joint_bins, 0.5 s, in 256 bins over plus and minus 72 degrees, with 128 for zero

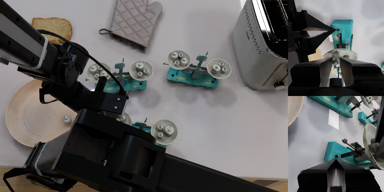R joints 72 172 116 -65 55 -105, 240 76 32, 66 -52 -54, -4 -75 66, 0. L joints -19 117 50 -19 36 89, 251 69 111, -17 -54 -83, 96 -29 -1, 14. Camera 3 4 711, 47 -3 -88, -4 -100 1

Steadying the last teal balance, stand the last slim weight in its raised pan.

128 128 128 128 128 128 0 128 128 128 128 128 128 24
